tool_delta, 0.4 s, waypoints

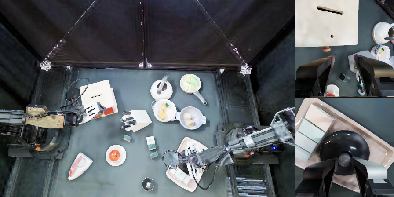R 197 887 46, -1 100 1, 0 -1 100, 26. L -213 774 254, 38 82 44, 82 -51 25, 36. Camera 922, 0 93 38, 100 0 0

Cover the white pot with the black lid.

R500500500500500500486 L488460518502502502501
